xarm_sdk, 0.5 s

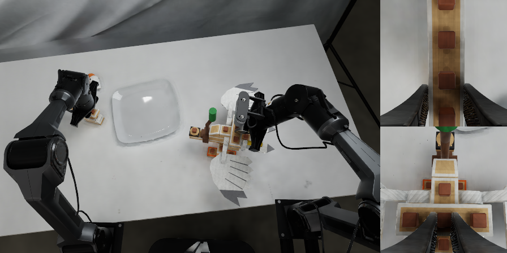R 248 -149 175, 14 48 -87, 96 -29 0, 13. L 424 339 72, 14 24 -96, 91 -41 3, 31. Camera -20 -13 840, 40 1 -92, -11 -99 -6
right.set_servo_cartesian([247.9, -148.9, 175.1, -179.8, -29.9, 72.8])
right.set_gripper_position(108)
left.set_servo_cartesian([424.0, 338.7, 71.6, 178.3, -15.8, 66.2])
left.set_gripper_position(261)

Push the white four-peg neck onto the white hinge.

right.set_servo_cartesian([248.9, -148.6, 176.2, -181.3, -31.1, 73.2])
right.set_gripper_position(0)
left.set_servo_cartesian([421.6, 341.7, 60.8, 179.1, -15.5, 66.0])
left.set_gripper_position(0)
